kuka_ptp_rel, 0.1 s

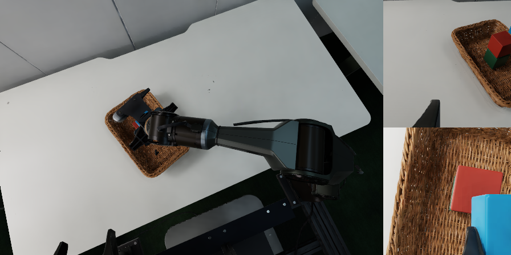R joints 55 121 -100 -17 53 37, 336 74 175, 36 19 -91, 40 -92 -3, 49. L joints -3 1 -30 -9 63 3, 111 274 301, 83 -18 -52, -17 -98 7, 98. Camera 146 20 768, 22 -9 -97, -39 -92 0

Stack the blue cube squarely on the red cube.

R: PTP_REL {A1 0.04, A2 0.36, A3 -0.44, A4 -0.08, A5 0.09, A6 0.01}
R: GRIP(24.6)
